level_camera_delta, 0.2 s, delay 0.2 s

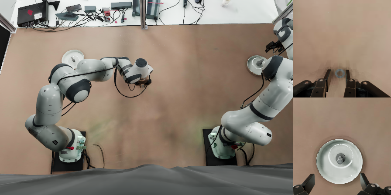R 913 1125 743, 0 100 0, 100 0 3, 87. L -39 1293 545, 0 100 -1, 100 0 3, 30. Camera 1309, 0 95 33, 100 1 0

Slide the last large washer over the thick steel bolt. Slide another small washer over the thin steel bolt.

R500500500 L503505501501500500501
